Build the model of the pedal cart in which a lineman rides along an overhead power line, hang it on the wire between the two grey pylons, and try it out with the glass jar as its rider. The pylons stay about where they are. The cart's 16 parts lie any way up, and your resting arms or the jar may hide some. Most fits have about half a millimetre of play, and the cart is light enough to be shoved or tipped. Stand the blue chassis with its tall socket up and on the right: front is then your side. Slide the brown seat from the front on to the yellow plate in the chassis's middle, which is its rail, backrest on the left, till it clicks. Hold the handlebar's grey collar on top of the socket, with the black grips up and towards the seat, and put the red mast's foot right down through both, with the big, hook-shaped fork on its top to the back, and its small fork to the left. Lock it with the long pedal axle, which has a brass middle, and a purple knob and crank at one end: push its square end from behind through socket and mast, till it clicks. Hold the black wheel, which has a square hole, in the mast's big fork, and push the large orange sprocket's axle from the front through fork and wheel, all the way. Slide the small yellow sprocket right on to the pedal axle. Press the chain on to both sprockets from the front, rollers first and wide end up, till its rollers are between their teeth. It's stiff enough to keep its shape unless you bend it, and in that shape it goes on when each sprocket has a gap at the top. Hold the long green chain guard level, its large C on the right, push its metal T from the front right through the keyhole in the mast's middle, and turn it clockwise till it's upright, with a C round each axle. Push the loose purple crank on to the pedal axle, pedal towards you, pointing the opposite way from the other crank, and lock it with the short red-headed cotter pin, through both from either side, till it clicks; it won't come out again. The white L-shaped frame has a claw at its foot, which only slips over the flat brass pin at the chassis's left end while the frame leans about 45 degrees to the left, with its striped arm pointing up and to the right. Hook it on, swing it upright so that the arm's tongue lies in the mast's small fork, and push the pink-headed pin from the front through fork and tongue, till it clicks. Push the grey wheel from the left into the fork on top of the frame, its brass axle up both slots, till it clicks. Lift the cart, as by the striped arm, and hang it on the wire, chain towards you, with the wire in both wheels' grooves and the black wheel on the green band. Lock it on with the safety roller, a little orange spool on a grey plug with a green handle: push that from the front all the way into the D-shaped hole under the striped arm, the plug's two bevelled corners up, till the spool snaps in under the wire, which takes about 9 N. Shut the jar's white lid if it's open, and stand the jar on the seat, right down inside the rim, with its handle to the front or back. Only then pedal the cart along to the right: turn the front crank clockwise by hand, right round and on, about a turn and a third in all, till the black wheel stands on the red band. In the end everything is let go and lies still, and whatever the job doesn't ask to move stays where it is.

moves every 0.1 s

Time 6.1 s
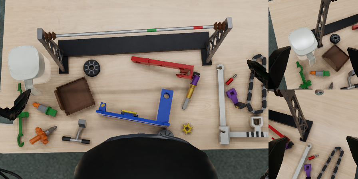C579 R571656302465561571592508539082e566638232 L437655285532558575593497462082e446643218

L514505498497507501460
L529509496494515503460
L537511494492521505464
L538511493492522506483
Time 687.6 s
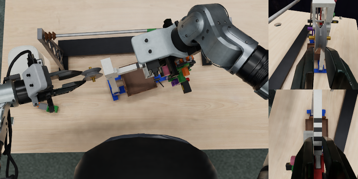C579 R507656296452587487472498596011e561609268 L473661288592526529530501405014e434633231

R499501498 L502502499
R498501498 L502501499
R498501498 L502501499
R498501498 L502501499
R498501498 L502500499
R499501498 L502500499
R498501498 L502500499
R498501498 L501501499
R498501498 L501501499
R498501498
R498501498
R499501498
R499501498
R499501498
R499501498
R499501498
R499501498 L501500500499501499490
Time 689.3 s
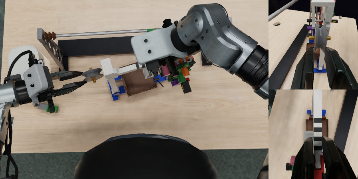C579 R507656296452587487471498596011e560609268 L474661288592527529529501404014e434633231

R499501498 L502500501
R499501498 L502500501
R499501498 L503500500
L503499500
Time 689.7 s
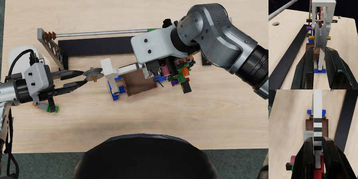C579 R507656296452587487471498596011e560609268 L474661288592527528529500404014e434634232

R499501499 L504498500
L504498500
L504498501
L504499501
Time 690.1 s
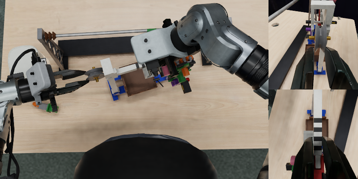C579 R507656296452587487471499596011e560609268 L475661288592527527528500404014e434634232

L505498501
L506497501
L506497501
L506497501
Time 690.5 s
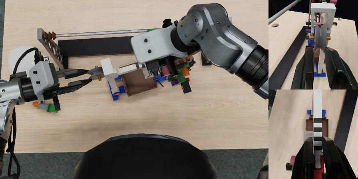C579 R507656296452587487471499596011e560609268 L477660289592527528529499404014e434634232

L506497502
L506497501
L505498501
L504498501
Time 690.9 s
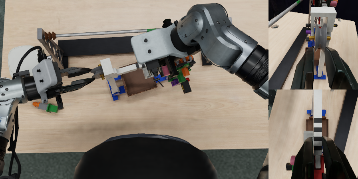C579 R507656296452587487471499596011e560609268 L479660289592527527529500404014e435634232

L503499501
L503498500
L502499500
hold
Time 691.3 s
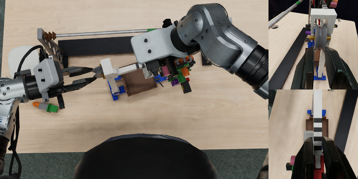C579 R507656296452587487471499596011e560609268 L479659290592527527528500404014e435634232

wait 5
L501499500
L501498501499500499490
L502498501
L502497501
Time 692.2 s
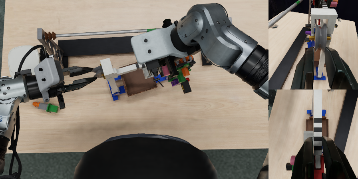C579 R507656296452587487471499596011e560609268 L480659290592527527528499404014e435634232

L503497501
L503496502
L504497502
L504497501
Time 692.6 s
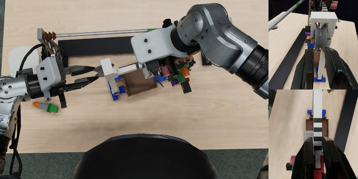C579 R507656296452587487471499596011e560609268 L481659290593527527528499404014e435634233

L504498501
L504498501
L504498501
L504497501
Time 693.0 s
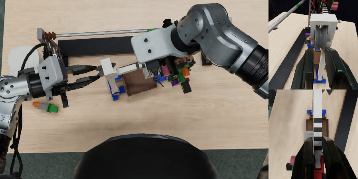C579 R507656296452587487471499596011e560609268 L482658290592527527529499404014e435634233

L504497501
L505497502
L505497502
L505497502
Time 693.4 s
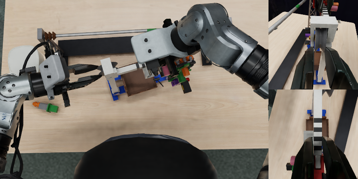C579 R507656296452587487472499596011e560609268 L482658291592527527529499404014e435633233

R499501498 L506497502
R499501498 L506497502
R499501498 L506497501
R498501498 L505497501
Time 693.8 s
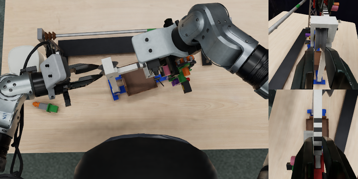C579 R508656296452587487472499596011e561609268 L483658291592528527529498404014e435633233

R498501498 L505497501
R497501498 L504497501
R497501498 L504497501
R498501498 L504497501
R498501498 L504497501
R498501498 L504497501
R497501498 L502499500
R497501498 L500500500500500500490
R498501498 L500500500500500500519
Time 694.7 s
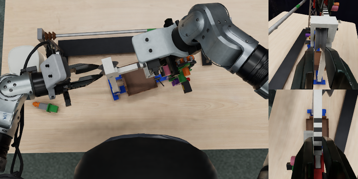C579 R508656296452587487472499596011e561609268 L483658291592527527529498404014e435633233

R498501498 L501500500500500500519
R498501498 L500500500500500500515
R498501498 L500500501
R498501498
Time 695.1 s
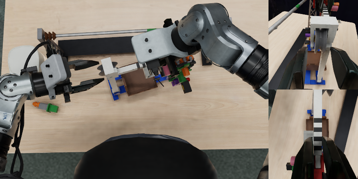C579 R508656296452587487472499596011e560609268 L483658291592527527529498404032e435633233

R498501498
R498501498
R498501498 L499500500
R498501498 L498499500
R498501498 L494498498
R498501498 L490497497
R498501498 L484494496
R498501498 L480492496
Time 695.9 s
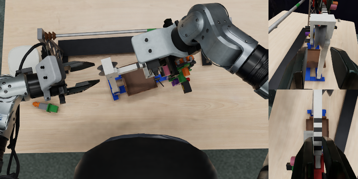C579 R508656296452587487472499596011e560609268 L480657290592528527528498404032e434632232

R498501498 L481493496
R498501498 L484493497
R498501498 L488499494500501504500
R498501498 L490504490500501509500
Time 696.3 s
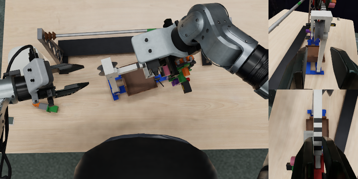C579 R508656296452587487472499596011e560609268 L475657288592530526528499404032e431630230

R498501498 L490511484500503516500
R498501498 L488515481500504520500
R498501498 L487516482500505522500
R498501498 L487517484500505522500
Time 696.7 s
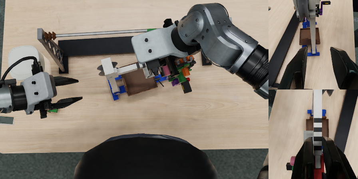C579 R508656296452587487472499596011e560609268 L471662281583551521522504403032e428624227

R498501498 L486517488501505523500
R498501498 L485518489500505523500
R498501499 L485520491499505523500e497491499
R498501498 L485521491499505523500e498494500
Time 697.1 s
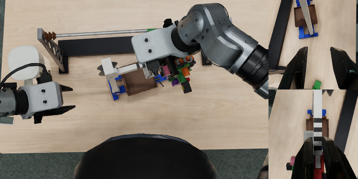C579 R507656296452587487472499596011e560609268 L467667278570570516515509401032e426619227

R499501499 L484522493499504524500
R498501499 L483521494499504524500
R498501498 L483521496499504524500
R499501499 L483521497499505524500
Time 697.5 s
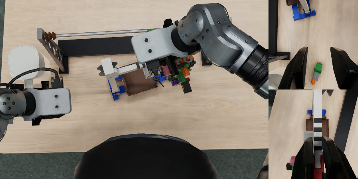C579 R507656296452587487472499596011e560609268 L461675276546588512505511401032e426618229

R499501498 L482521498499505524508
R498501498 L482522497498504525508
R498501498 L483522497498504525505
R499501498 L484521497498504525500
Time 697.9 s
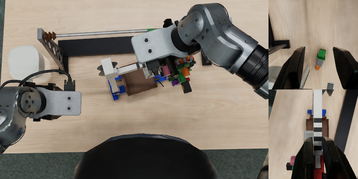C579 R507656296452587487472499596011e560609268 L457682277521597510495511401040e427621234

R498501499 L483521497498504525500
R498501499 L484521497498504525500
R499501499 L484520497498504525500
L484519497498504524500
